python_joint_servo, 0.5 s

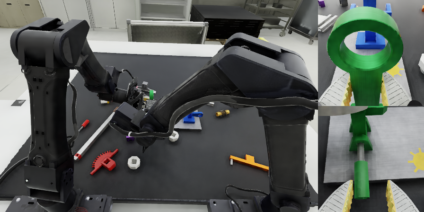R joints 68 117 63 -14 47 60, 276 56 56, 77 -6 -63, -6 -100 2, 28. L joints -3 121 59 -2 73 64, 359 65 91, 3 -97 -26, -100 -3 -2, 22. Camera -155 38 522, 76 -1 -65, 2 -100 4
right.servo_j([1.181, 2.038, 1.097, -0.246, 0.815, 1.043])
right.gripper.move(0.028)
left.servo_j([-0.054, 2.119, 1.027, -0.026, 1.277, 1.114])
left.gripper.move(0.022)

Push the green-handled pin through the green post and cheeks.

right.servo_j([1.190, 2.031, 1.090, -0.270, 0.717, 1.039])
left.gripper.move(0.020)
